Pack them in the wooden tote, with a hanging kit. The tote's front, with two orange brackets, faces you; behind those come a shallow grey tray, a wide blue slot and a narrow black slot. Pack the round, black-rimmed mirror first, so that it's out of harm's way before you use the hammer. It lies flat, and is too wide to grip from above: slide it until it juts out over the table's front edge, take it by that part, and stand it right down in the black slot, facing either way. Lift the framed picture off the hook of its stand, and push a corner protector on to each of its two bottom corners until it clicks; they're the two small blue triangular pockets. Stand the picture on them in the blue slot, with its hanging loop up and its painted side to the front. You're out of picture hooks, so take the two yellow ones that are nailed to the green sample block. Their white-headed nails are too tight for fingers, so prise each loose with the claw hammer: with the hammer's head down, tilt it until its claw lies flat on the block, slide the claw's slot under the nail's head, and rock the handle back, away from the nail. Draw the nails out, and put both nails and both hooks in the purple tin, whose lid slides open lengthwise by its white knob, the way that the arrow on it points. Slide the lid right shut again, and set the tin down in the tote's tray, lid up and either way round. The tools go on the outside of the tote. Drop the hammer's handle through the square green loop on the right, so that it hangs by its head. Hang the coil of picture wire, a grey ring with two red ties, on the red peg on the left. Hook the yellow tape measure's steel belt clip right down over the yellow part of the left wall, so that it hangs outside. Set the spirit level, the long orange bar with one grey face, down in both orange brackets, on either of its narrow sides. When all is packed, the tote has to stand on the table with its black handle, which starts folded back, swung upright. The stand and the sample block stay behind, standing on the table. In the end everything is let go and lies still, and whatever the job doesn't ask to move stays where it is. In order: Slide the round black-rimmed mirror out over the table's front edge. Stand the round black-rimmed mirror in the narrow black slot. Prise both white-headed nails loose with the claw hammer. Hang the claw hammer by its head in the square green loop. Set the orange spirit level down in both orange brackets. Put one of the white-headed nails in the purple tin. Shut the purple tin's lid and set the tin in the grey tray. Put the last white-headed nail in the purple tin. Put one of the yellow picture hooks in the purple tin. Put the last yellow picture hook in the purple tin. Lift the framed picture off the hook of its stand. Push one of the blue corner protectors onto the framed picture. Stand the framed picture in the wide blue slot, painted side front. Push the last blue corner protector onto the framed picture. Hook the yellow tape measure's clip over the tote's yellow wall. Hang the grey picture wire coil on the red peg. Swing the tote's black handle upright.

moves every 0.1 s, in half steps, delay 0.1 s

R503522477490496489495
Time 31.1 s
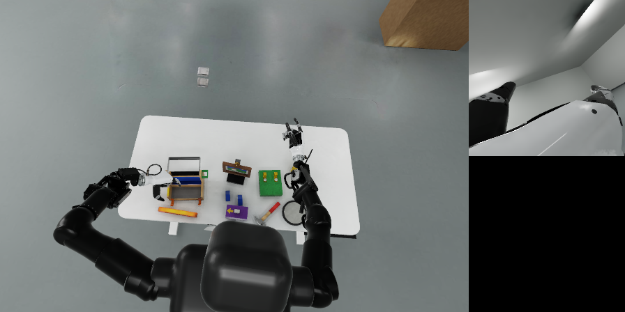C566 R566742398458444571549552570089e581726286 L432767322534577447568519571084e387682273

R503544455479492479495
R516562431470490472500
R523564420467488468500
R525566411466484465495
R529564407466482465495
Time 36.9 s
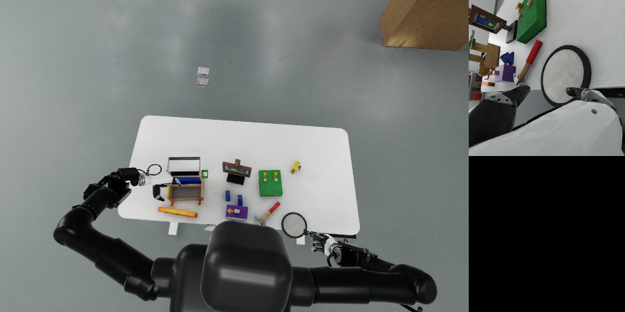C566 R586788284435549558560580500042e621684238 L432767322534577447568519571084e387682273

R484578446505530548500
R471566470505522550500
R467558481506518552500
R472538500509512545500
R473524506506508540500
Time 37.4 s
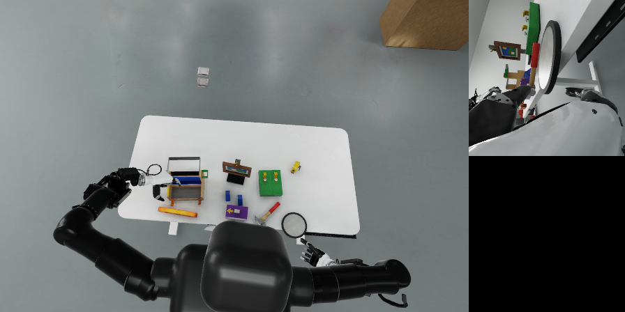C566 R584802277437515576519598497041e621704243 L432767322534577447568519571084e387682273

R482512505503504522500
R492508497
hold
hold
hold
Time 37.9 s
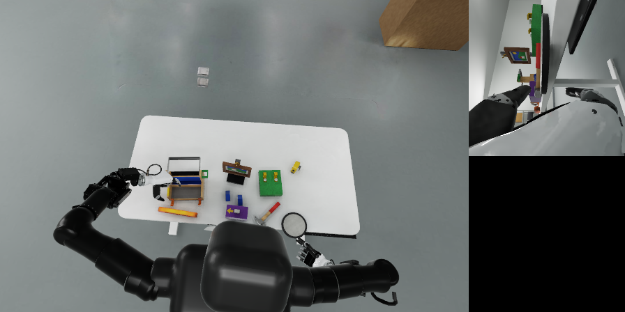C566 R582805277438505578506600498041e618712243 L432767322534577447568519571084e387682273

R491500509
R481500521
R479498525
R483498523
R490500516
R492498511
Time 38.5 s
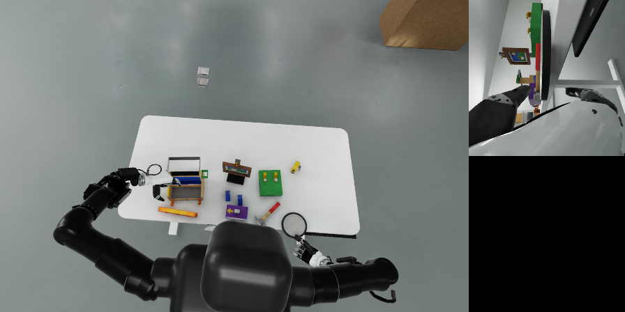C566 R578805281438505578506600498041e618712244 L432767322534577447568519571084e387682273

R495500505500500500460
R499500504500500500460
R500500502500500500492
hold
hold
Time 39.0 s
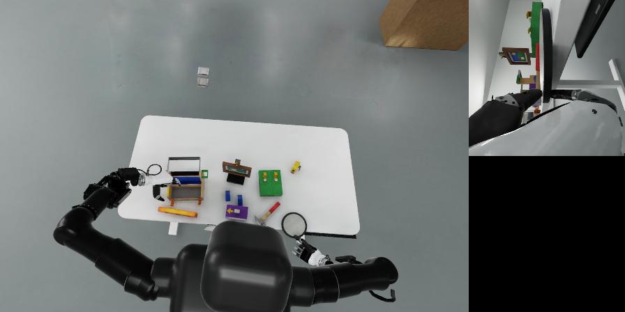C566 R578805282438505578506600498007e618712245 L432767322534577447568519571084e387682274

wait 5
R500486500 L531492504491488495500
R500474500 L564484509484478490500
R497448505502496498496 L591474511478470485490
R493426507502494498496 L600470509469462484490
R470420527510488497496 L600470507468460487483
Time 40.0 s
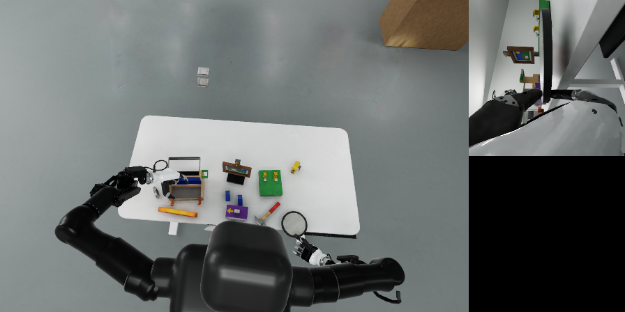C566 R576798283436505577506600499007e620707245 L445763325552566446554524581079e388682275

R446424546518480495496 L596470508466460487487
R423440564528476500496 L592474509466460489484
R415458567533472503496 L591476511467460493489
R404466565535470505496 L593480511467458495484
R402468565537468507496 L595486512469458495488
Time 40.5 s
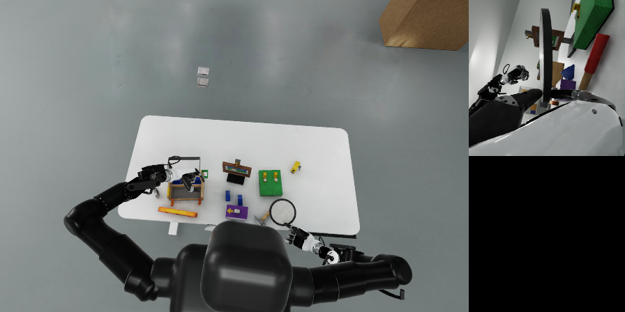C566 R560783295422492562506598520007e620702247 L469756329579543456521548585049e393684282

R400466561540468508496 L600496509469458496492
R400462561542468508496 L604502507467456499500
R397464558542468510496 L607510502470458500500
R397468558542470510496 L609516500472458502500
R406486546534476509496 L596518496478466501500e587500552
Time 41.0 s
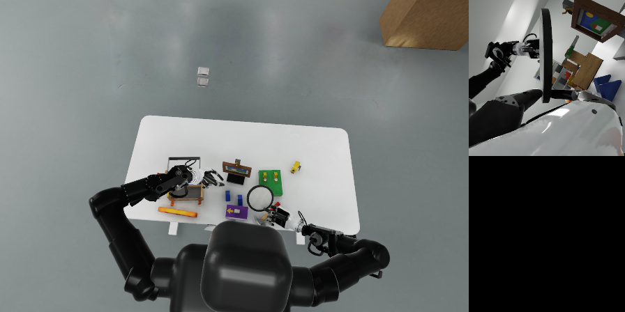C566 R537776310409470530490584553007e614714259 L493757333593533485486570570037e406688293

R417498539525480508496 L582518492482474501500e583490542
R450502518513490504496 L549502501494488501500
R481496505 L520498499
hold
hold
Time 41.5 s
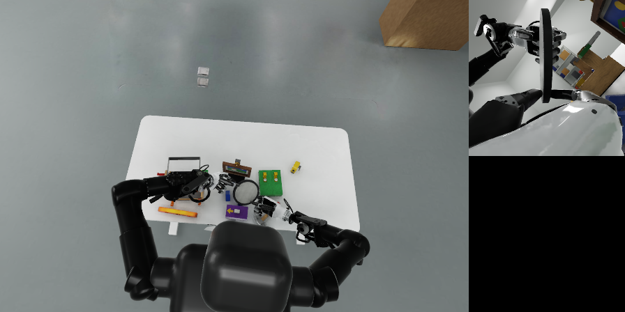C566 R524775316408463516481575564007e606723266 L505759332594533496476577559037e419688301

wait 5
L514502496504498501500
L527502494508496503500
L531504489506500501500
L527506492e532482511
L518506497e530474510
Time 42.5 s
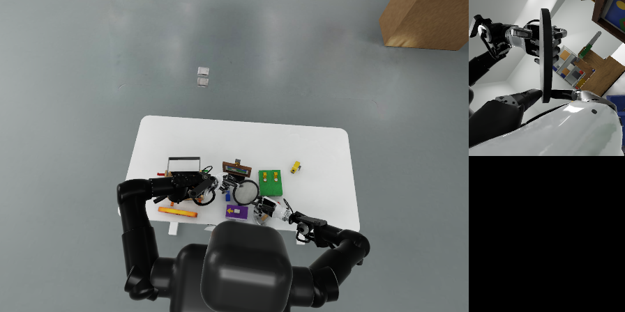C566 R524775316408463515481575564007e606723266 L509761332594534499473575561037e422688302

L519492503
L508496503502500500466
L502500500500500500466
L500500500500500500495
hold
